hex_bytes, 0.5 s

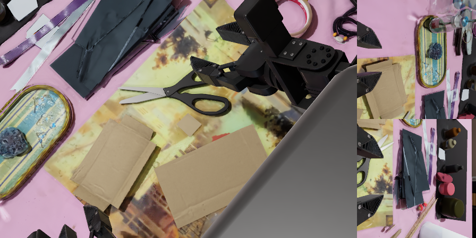R 53 743 268, -56 71 43, 64 6 76, 63. L -158 790 -14, -30 80 52, 73 -16 67, 42. Camera 898, 0 98 19, 100 0 0

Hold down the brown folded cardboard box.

6395548CC8A06107E29E277A88885280668E714E81
